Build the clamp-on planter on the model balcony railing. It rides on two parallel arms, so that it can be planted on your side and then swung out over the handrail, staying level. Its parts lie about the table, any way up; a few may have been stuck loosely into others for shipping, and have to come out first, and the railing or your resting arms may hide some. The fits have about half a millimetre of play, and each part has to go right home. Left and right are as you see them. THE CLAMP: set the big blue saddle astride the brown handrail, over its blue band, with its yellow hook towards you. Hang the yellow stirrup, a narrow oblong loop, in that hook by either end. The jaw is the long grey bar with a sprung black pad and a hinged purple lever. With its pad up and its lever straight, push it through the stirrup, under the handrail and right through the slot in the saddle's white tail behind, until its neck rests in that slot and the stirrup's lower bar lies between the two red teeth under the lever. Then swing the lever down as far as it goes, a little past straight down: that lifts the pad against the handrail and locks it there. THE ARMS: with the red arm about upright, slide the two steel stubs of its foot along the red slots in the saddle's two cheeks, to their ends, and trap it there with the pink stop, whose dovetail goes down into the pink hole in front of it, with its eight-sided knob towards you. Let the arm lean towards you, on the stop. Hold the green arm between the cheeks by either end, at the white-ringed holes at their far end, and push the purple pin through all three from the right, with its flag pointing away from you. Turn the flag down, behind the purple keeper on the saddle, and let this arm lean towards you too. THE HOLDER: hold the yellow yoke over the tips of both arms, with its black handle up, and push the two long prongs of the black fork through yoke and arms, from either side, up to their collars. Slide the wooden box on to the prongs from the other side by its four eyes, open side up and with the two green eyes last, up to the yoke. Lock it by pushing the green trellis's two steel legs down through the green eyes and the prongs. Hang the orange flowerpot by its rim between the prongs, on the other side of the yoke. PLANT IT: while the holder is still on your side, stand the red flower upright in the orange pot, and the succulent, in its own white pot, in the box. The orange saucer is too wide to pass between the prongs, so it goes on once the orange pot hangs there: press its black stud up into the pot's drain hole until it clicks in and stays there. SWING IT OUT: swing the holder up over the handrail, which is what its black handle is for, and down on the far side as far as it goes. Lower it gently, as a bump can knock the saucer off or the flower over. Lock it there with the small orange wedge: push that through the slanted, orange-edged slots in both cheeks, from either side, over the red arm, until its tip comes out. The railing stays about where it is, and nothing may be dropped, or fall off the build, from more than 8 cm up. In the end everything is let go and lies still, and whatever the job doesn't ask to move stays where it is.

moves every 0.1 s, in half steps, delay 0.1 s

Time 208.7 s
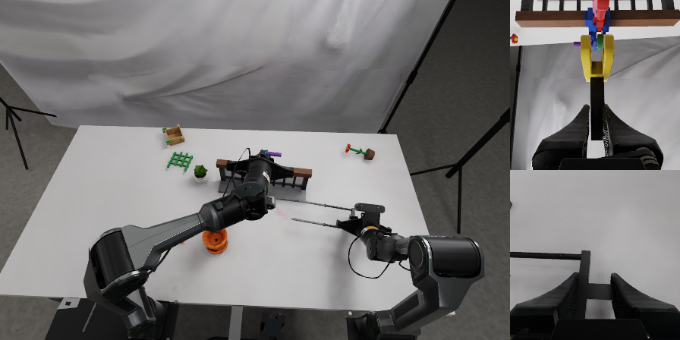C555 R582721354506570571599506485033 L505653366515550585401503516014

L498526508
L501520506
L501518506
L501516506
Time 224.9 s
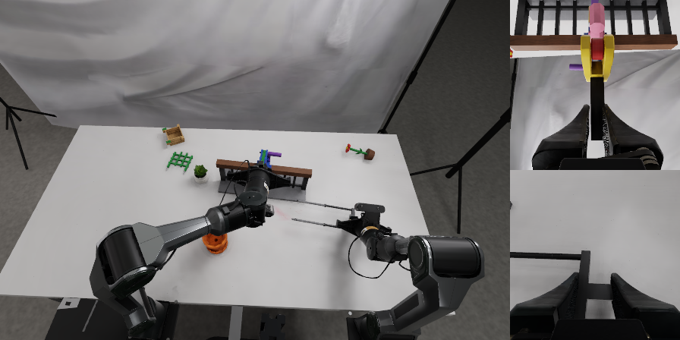C555 R582721354506570571599506485033 L504665367513552584401502514014

hold
R475486511499494506490
R450472523497486512490
R450474523497486512490
R435458524491482510490
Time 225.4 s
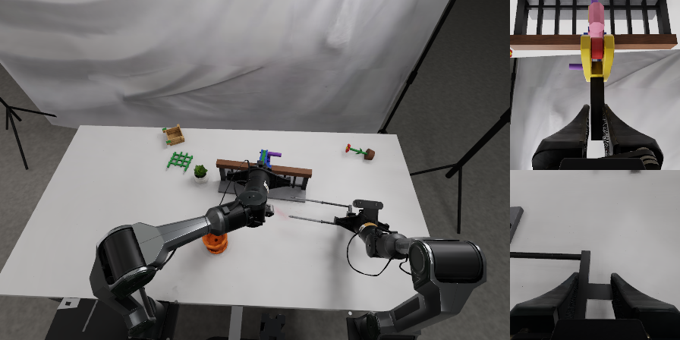C555 R578718357502569572599510488033 L504665367513552584401502514014

R423440524488480509490
R425412524489484504490
R440396519489492495490
R469390511494502488490
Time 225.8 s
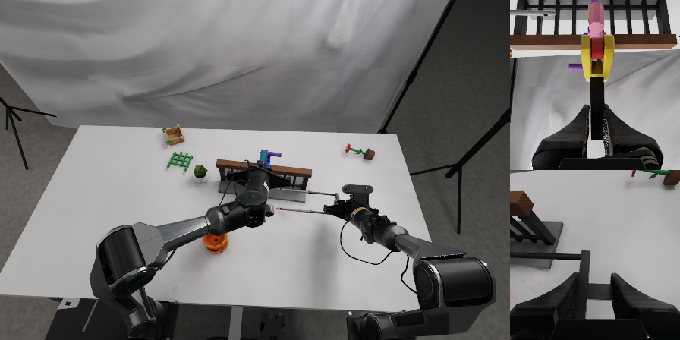C555 R566706362491571570599514499033 L504665367513552584401502514014

R493388505499514485490
R512406503504518484490
R516422502503516486490
R506456499500512490490
